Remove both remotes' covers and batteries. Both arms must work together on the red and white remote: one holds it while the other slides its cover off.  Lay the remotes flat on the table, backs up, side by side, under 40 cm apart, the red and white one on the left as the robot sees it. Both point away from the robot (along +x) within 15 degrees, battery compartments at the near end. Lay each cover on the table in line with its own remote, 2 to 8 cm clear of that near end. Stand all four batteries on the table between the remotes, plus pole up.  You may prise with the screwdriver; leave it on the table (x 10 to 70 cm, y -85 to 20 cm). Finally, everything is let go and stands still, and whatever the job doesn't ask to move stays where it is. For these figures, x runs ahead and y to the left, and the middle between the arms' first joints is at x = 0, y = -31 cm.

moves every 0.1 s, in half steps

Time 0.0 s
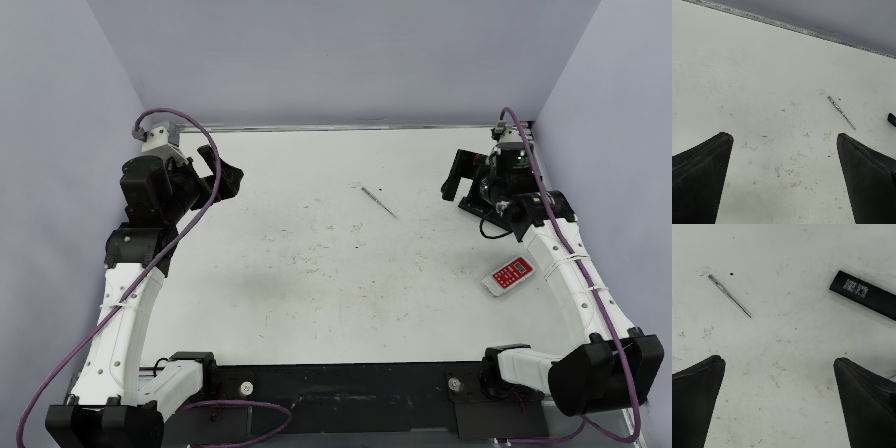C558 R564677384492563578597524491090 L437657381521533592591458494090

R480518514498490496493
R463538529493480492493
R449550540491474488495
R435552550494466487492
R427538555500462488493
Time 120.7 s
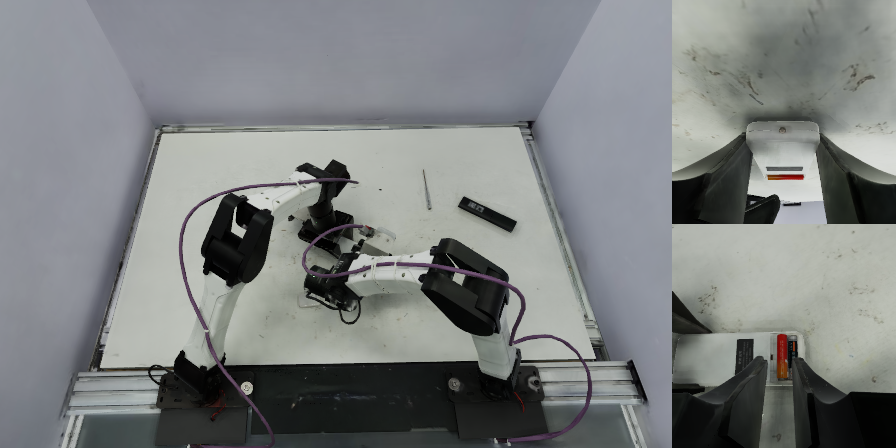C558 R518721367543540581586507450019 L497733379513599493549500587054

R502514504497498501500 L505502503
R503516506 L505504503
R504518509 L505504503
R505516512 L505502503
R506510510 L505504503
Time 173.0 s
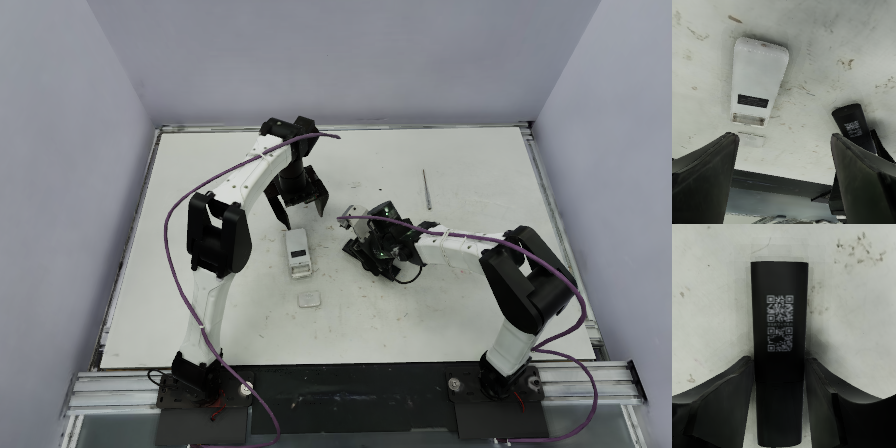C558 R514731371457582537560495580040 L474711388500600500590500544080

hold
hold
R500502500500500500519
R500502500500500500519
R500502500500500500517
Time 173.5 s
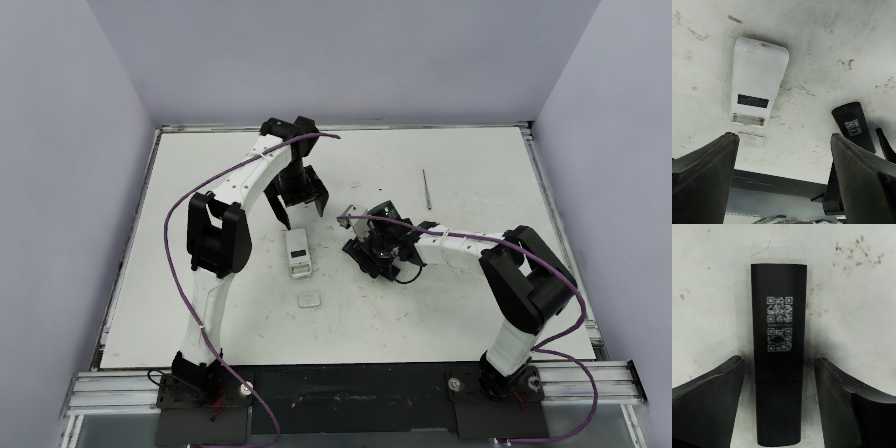C558 R514731372456582538560495580057 L474711388500600500590500544080

R501504498
R502504497
R504504498
R502502497
R503482499
R504462498
R521448484497500501500
R538432473495500501500
R558428462494500503500 L525506493496486495496
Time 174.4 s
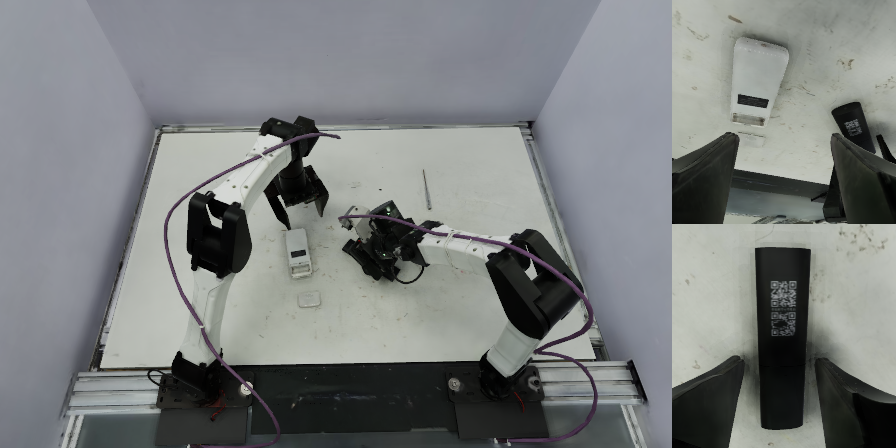C558 R516727369457583536560496580058 L474711388500600500590500544080

R571434453493498505500 L552510486491474492500
R565462454491498504500 L555510485489472491500
R544484463490494501500 L573516482485464487494
R521494475491492500500 L577530477478456485494
R509494484494492499500 L585544472471450486491
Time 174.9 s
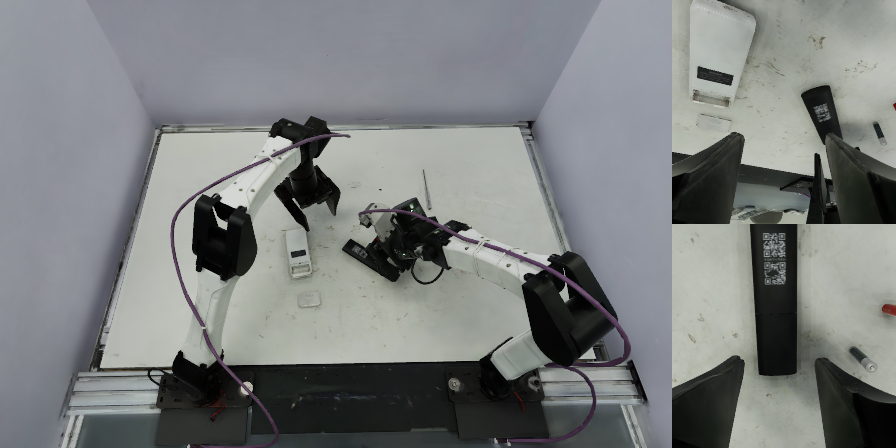C558 R525722365456583535561499579058 L484709386507600498582495558071

R509492489497494501500 L589550473469446485495
R507490492 L588556474473450487493
R506490494 L577554477477454487500
R506490494 L564558481480462491500
R504490498 L543556485481470494500
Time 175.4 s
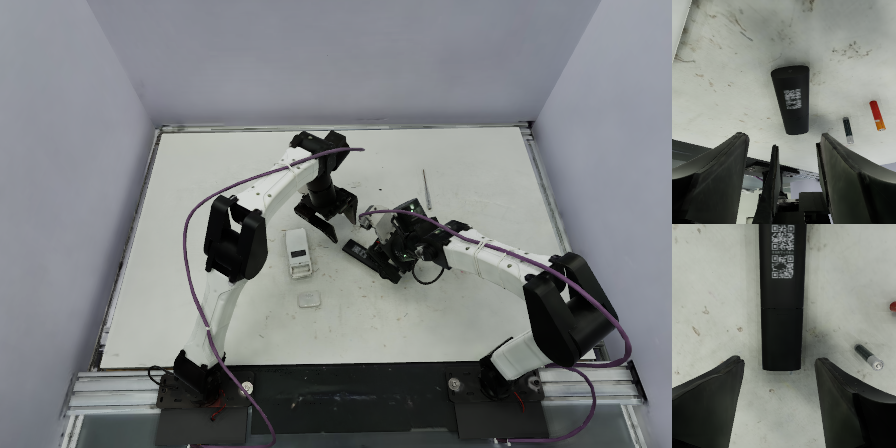C558 R525721363456583532559500581058 L498714381516598491565497575063

R503490499 L530552492487478495500
R500496500 L520556493488486498500
L513560489488490500500
L513552489491494500500
L511554488490496501500
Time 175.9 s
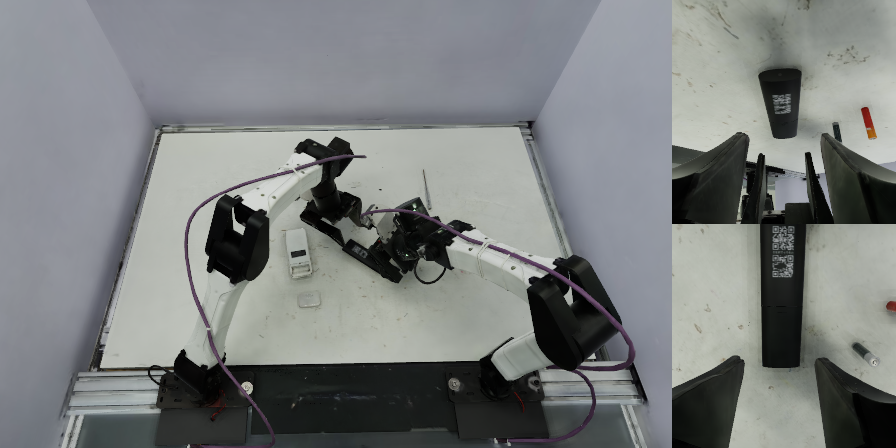C558 R525720363455583533559500581058 L501718381518598491561496579063

L510552487488496500500
L510550487490496501500
L506554485488496500500
L504550484487496502500
L503544486487496502500
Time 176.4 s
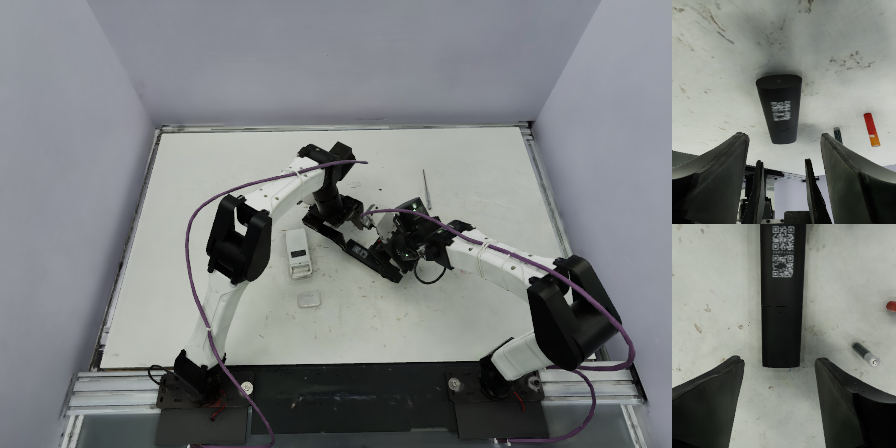C558 R525720363455583533559500581058 L502721381519598491560496580063

L501538489490496501500
L501538489489496503500
L501538487489498503500
L501536487489498503500
L500534488489498503500
